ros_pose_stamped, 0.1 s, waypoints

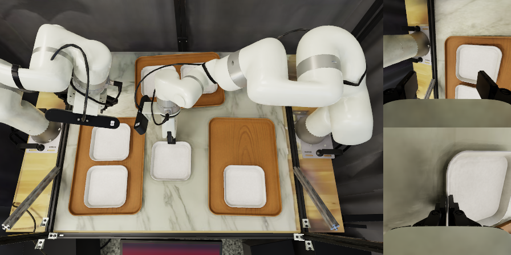R -50 22 23, -42 0 -91, -91 1 42, 3. L -2 281 232, -1 42 -91, 2 -91 -42, 89. Camera -328 -59 954, 34 0 -94, 1 -100 0
right_pose: {position: {x: -0.0497, y: 0.0225, z: 0.0233}, orientation: {x: 0.686, y: -0.695, z: -0.153, w: 0.152}}
right_gripper: {position: 0.0031}
left_pose: {position: {x: -0.0021, y: 0.2811, z: 0.2321}, orientation: {x: -0.976, y: -0.010, z: 0.002, w: 0.217}}
left_gripper: {position: 0.0886}

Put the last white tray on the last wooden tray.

right_pose: {position: {x: -0.0498, y: 0.0214, z: 0.0499}, orientation: {x: 0.690, y: -0.691, z: -0.152, w: 0.153}}
right_gripper: {position: 0.0000}
left_pose: {position: {x: -0.0021, y: 0.2813, z: 0.2320}, orientation: {x: -0.976, y: -0.015, z: 0.005, w: 0.217}}
left_gripper: {position: 0.0887}
